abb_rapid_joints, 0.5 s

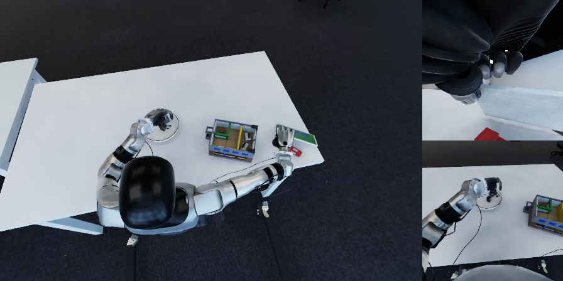R joints -31 -73 115 83 45 -43 -50, 292 -480 78, 66 -18 -73, -70 20 -68, 7, tips -9 -87 129, -10 -106 128, 0 -81 80, 14 -82 76, 29 -85 72. L joints -49 26 -39 2 18 32 -30, 382 -14 119, 2 -54 -84, 95 -24 18, 29, tips -7 72 134, -10 114 132, 0 80 80, 14 84 74, 31 84 74. Camera -142 -125 831, 50 -6 -87, -14 -99 0
T_ROB_R: MoveAbsJ [-31.3,-72.6,115.5,82.9,45.4,-42.9,-50.1], vmax, fine, tool0;
T_ROB_R: g_MoveTo 6.8;
T_ROB_R: Set_thumb [-8.8,-86.7,129.1];
T_ROB_R: Set_index [-9.9,-105.8,127.7];
T_ROB_R: Set_middle [-0.1,-80.7,80.0];
T_ROB_R: Set_ring [14.2,-82.4,76.0];
T_ROB_R: Set_little [29.1,-84.6,72.3];
T_ROB_L: MoveAbsJ [-49.3,26.2,-39.2,1.9,17.9,31.5,-29.6], vmax, fine, tool0;
T_ROB_L: g_MoveTo 29.2;
T_ROB_L: Set_thumb [-6.9,71.6,134.2];
T_ROB_L: Set_index [-10.0,113.7,132.1];
T_ROB_L: Set_middle [-0.5,80.1,79.5];
T_ROB_L: Set_ring [14.3,83.6,74.1];
T_ROB_L: Set_little [30.7,84.0,74.4];

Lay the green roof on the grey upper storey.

T_ROB_R: MoveAbsJ [-31.5,-73.3,115.3,83.0,45.7,-43.4,-50.4], vmax, fine, tool0;
T_ROB_R: g_MoveTo 0.0;
T_ROB_R: Set_middle [-0.1,-80.6,80.1];
T_ROB_L: g_MoveTo 32.4;
T_ROB_L: Set_thumb [-6.7,72.4,133.9];
T_ROB_L: Set_index [-9.8,112.8,131.9];
T_ROB_L: Set_middle [-0.5,80.2,79.4];
T_ROB_L: Set_ring [14.3,83.7,74.1];
